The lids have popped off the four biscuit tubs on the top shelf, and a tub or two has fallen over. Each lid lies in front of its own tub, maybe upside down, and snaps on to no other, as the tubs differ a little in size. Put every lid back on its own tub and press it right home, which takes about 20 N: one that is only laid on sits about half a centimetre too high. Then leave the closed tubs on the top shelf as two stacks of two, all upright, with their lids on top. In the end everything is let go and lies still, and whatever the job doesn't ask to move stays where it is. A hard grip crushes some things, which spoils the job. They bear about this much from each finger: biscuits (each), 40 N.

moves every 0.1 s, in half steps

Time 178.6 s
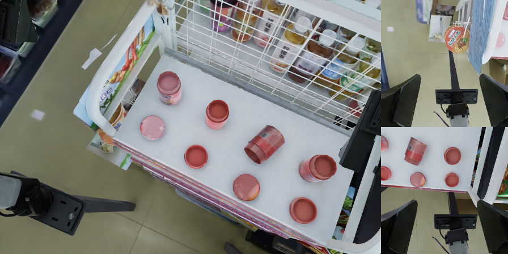C574 R568602268518589542594498465087 L426600323519587546593499462087

R500492513516510495500
R500486526533520490500
R492506547544532485500
R487518564554542481500
R479542577555546479500
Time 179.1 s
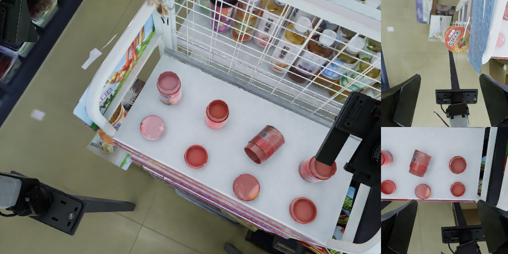C574 R563609272526583550590497457087 L426600323519587546593499462087

R477558587555548479500
R477582590552548479500
R475596591551548478500
R476590585557548478500
R475586581561548477500
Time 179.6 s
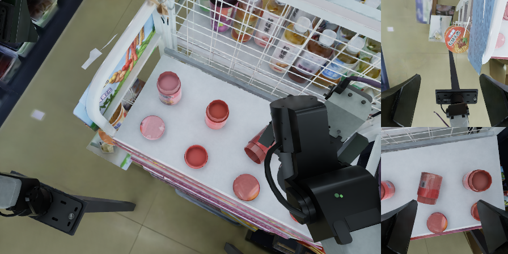C574 R554635283547569556580494441087 L426600323519587546593499462087

R474582567561544477500
R475578558560540479500
R482570545549532482500
R488564533539526485500
R497542522531520488500
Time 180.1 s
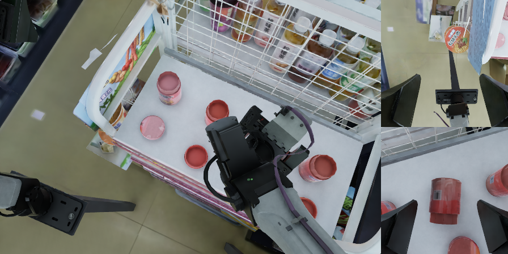C574 R547657289562552560571497430087 L426600323519587546593499462087

R501530514524514489500
R506518508518512491500
R508512504513510490500
R510508500508508491500
R512506496505506491500
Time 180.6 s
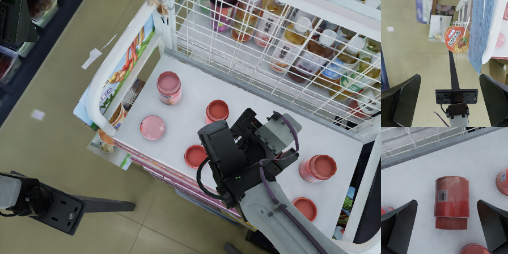C574 R546662291564547561569500427087 L426600323519587546593499462087

R511504494505506491500
R511500494505506491500
R511498494504506492500
R512498493503506490500
R512498493503506490500
